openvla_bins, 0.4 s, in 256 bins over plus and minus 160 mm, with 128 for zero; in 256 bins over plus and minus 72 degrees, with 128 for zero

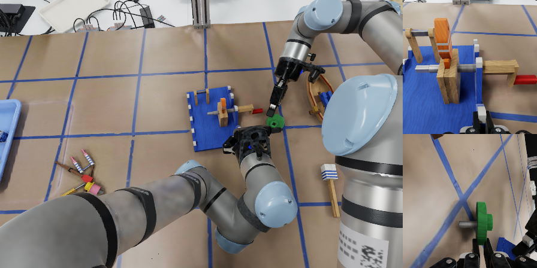R 222 -68 755, -34 93 16, -37 2 -93, 10. L 116 -3 712, -8 -46 89, 99 -14 1, 10. Camera 698, -5 -41 -91

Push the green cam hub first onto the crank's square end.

113 105 69 138 118 121 0 128 128 128 128 128 128 0
